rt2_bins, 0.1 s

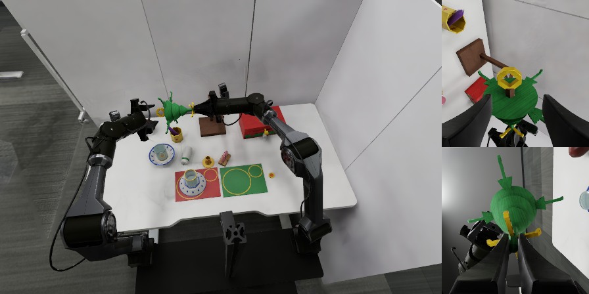R 425 67 318, 12 98 -16, -7 -15 -99, 11. L 401 227 332, 78 -42 -47, 54 6 84, 54. Camera -181 10 975, 55 -2 -84, -7 -100 -1

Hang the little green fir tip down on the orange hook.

0 128 128 128 128 128 128 255 128 128 128 128 128 128 119
